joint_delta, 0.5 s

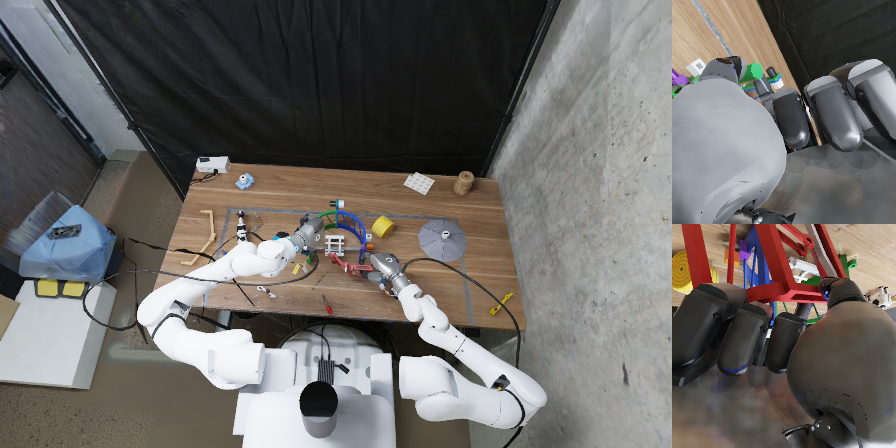R joints -81 -68 -9 -144 -14 -25 1, 416 -86 176, 18 38 -91, -98 4 -18, 15, tips -69 -150 228, -67 -173 228, -31 -138 134, -12 -143 127, 7 -146 125. L joints 20 65 32 -145 66 -34 -46, 497 125 304, 74 45 -50, 52 -85 1, 11, tips -48 160 217, -49 181 218, -18 147 127, 0 153 117, 17 159 112. Camera -125 -11 1378, 51 2 -86, 5 -100 1

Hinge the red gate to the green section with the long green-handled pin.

R611585356488458415535485t500500500l500500500 L500500500500500500500489r500500500
